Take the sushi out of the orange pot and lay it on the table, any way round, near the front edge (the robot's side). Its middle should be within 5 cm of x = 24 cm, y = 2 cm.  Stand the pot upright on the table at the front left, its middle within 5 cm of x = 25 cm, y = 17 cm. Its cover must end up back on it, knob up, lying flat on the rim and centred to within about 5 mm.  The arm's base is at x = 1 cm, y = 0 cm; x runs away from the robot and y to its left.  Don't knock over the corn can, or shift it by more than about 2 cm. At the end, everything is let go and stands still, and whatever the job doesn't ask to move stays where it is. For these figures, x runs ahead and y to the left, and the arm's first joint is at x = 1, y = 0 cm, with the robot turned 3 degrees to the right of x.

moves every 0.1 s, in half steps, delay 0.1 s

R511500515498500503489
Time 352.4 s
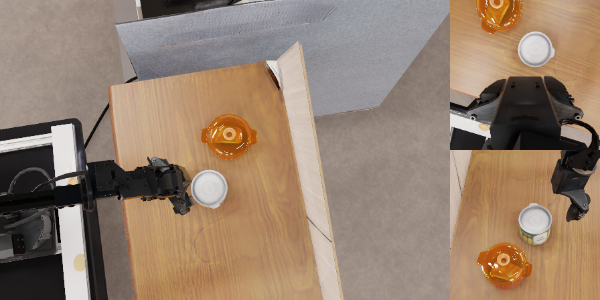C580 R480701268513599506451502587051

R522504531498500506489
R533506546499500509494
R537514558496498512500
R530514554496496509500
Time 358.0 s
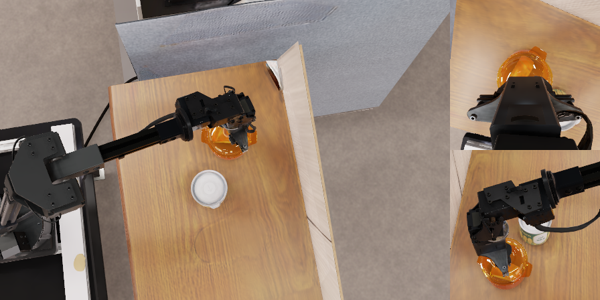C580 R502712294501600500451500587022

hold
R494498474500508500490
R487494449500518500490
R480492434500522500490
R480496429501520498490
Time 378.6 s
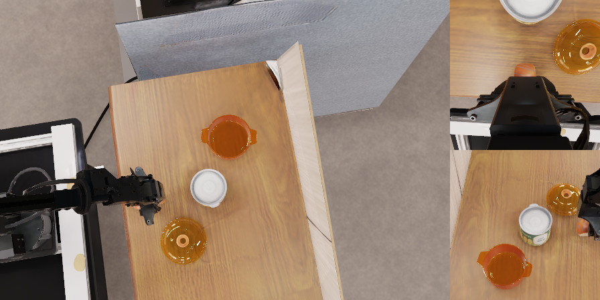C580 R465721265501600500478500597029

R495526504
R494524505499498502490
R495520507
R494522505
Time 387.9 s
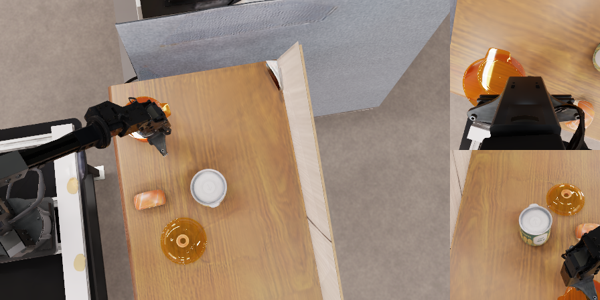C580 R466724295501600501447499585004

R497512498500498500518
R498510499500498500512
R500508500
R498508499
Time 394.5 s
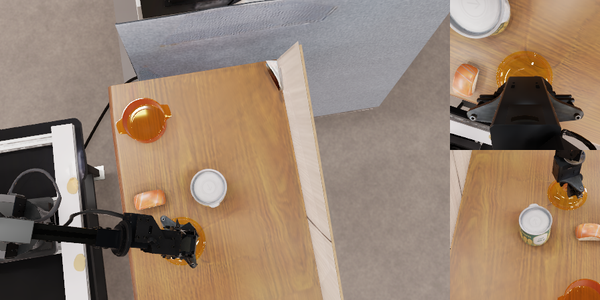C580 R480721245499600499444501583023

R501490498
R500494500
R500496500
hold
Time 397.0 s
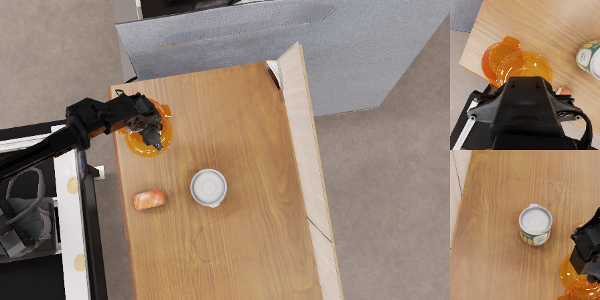C580 R465708294502600502435500576023

R489526529497494500490
R492528529
R493524524500494500490
R496516519
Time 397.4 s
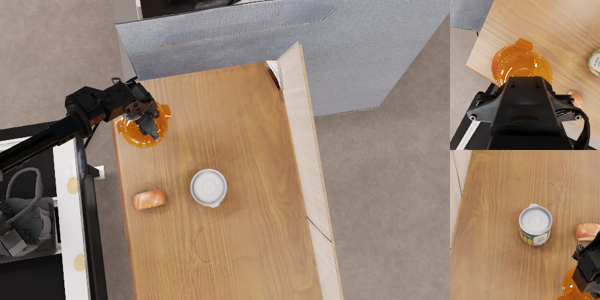C580 R463712298500600500433500574023

R496516512
R494518508
R493520507
R491520506
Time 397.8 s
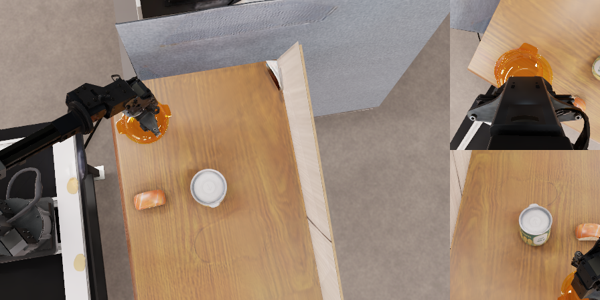C580 R463713300501600501432500573023

R488522503
R492516504
R495512504
R497510505
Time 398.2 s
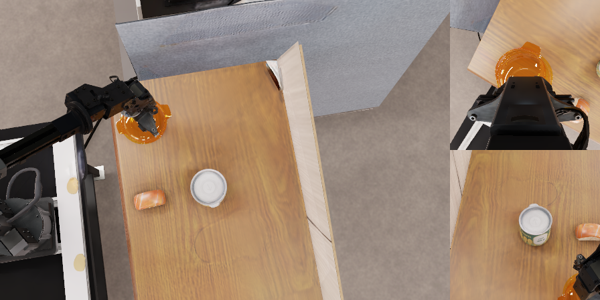C580 R462715301501600501432499573023

R498510503
R498510503
R497508500
hold
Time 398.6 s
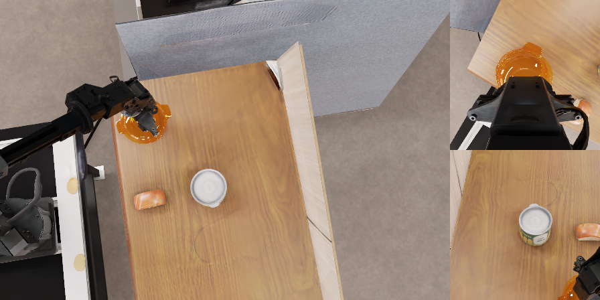C580 R462716301501600501432499573023

hold
hold
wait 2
R498504503
R495508507
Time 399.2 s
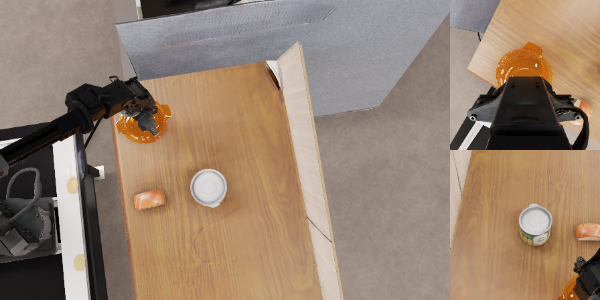C580 R461716301501600501432499573023

R497510505
R497508500
R498506499
R498506499
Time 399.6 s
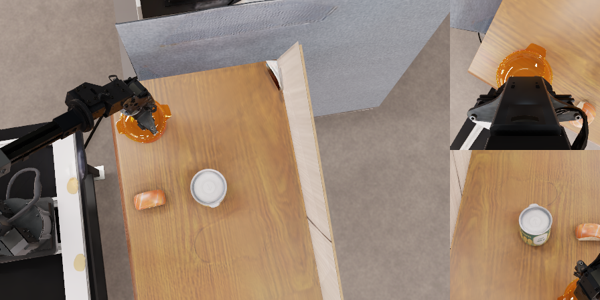C580 R461717302501600501432499573023

R500506500499500502517
R500504500500500500517
R498504499500500500513
R498502499
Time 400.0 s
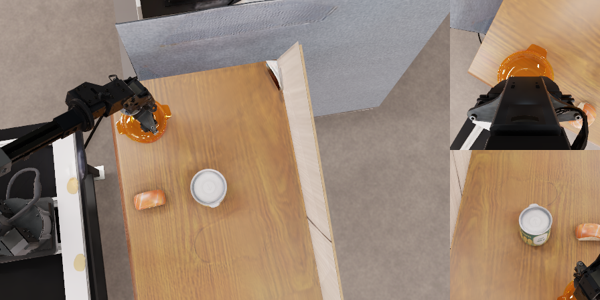C580 R461718302501600502432500573037

R500502497
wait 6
R505478496
R511456491
R507426497
R501404508
R494418523
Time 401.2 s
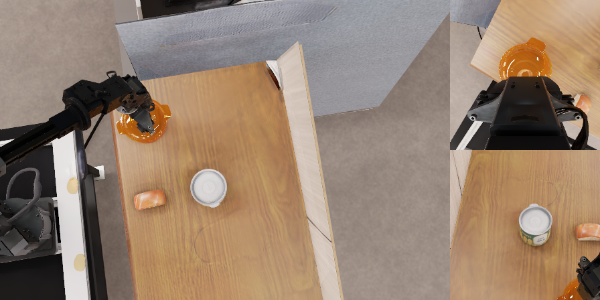C580 R460711301498600499431500573038

R482444532
R486470520
R492482511
R498486503
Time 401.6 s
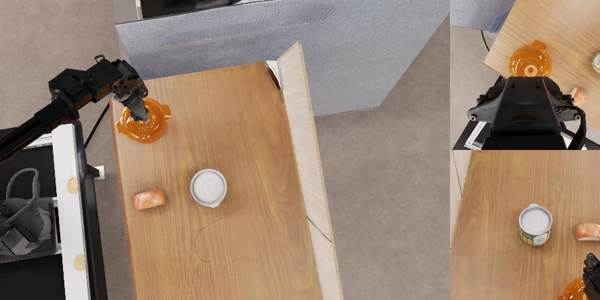C580 R459704304500600500432500573038

R499486502
R498486503
R499486502
R500488503
R500494503
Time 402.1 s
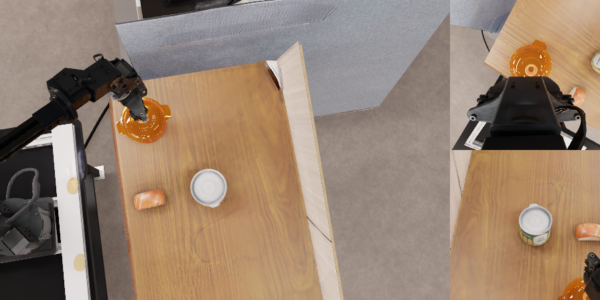C580 R459702304500600500432500573038

hold
hold
hold
hold
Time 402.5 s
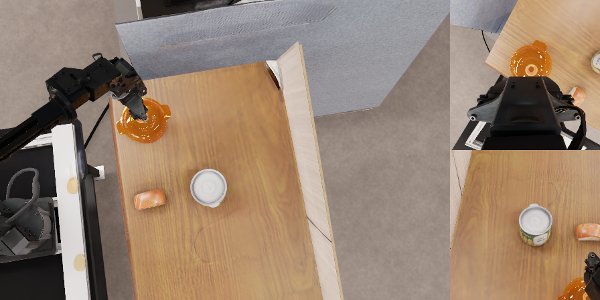C580 R459702304500600500432500573038

hold
hold
hold
hold
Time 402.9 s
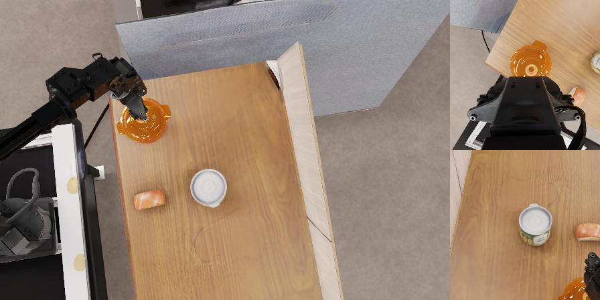C580 R459702304500600500432500573038

hold
hold
hold
hold
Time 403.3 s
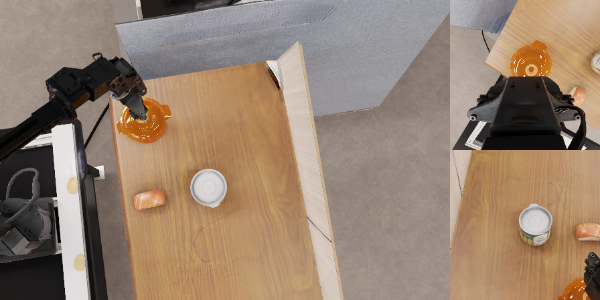C580 R459702304500600500432500573038

done
